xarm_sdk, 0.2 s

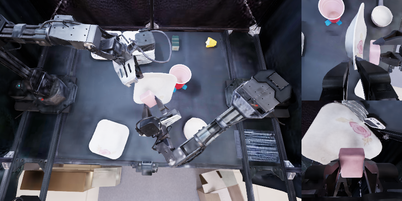R -98 -10 219, 93 36 -10, -36 81 -47, 35. L -30 27 287, 6 -46 -89, -94 -33 11, 7. Camera -314 -22 805, 35 2 -94, 3 -100 -1
right.set_servo_cartesian([-98.3, -9.8, 219.0, -102.4, 61.5, -79.8])
right.set_gripper_position(490)
left.set_servo_cartesian([-29.6, 27.3, 287.0, 173.2, -26.8, -67.5])
left.set_gripper_position(102)

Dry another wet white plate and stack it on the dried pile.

right.set_servo_cartesian([-103.3, 0.2, 213.7, -102.4, 61.4, -79.7])
right.set_gripper_position(0)
left.set_servo_cartesian([-29.6, 27.2, 287.2, 173.2, -26.8, -67.5])
left.set_gripper_position(0)
